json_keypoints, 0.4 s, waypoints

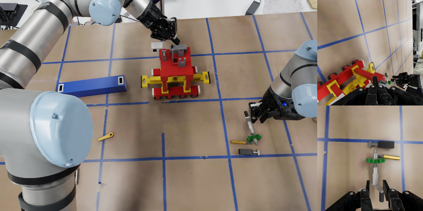R 432 -355 73, -21 13 -97, 1 99 13, 31. L 709 -68 199, -23 -67 -71, -22 -67 71, 0. Camera 178 -25 797, 41 4 -91, -2 -100 -6
{"right": {"points": [457.3, -370.2, 189.3, 431.7, -379.8, 69.7, 432.0, -329.4, 76.4]}, "left": {"points": [736.2, 12.0, 283.9, 706.8, -75.2, 206.1, 711.2, -61.7, 192.0]}}

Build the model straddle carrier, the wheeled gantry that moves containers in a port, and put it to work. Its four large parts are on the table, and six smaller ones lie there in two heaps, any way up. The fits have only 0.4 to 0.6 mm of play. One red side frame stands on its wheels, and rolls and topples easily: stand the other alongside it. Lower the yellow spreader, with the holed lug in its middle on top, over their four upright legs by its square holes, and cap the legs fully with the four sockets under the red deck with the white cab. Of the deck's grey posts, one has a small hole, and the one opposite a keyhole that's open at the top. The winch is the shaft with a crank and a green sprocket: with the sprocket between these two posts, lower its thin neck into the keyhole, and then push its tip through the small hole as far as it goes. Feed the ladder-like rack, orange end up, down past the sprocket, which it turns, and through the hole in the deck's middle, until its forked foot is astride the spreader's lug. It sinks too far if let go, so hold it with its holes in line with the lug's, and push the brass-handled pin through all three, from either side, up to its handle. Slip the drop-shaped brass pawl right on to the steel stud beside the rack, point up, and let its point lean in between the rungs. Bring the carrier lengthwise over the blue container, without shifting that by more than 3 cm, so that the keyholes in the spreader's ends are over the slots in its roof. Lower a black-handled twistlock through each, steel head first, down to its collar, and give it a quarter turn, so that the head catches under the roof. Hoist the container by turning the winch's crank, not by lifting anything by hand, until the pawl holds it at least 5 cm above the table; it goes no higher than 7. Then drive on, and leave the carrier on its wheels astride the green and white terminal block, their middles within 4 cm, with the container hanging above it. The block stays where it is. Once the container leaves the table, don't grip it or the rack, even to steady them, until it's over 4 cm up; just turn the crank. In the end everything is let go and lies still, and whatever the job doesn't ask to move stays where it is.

{"right": {"points": [450.5, -365.0, 156.2, 424.6, -374.9, 36.7, 424.7, -324.5, 43.3]}, "left": {"points": [736.0, 11.5, 283.4, 706.6, -75.5, 205.6, 711.0, -62.1, 191.5]}}
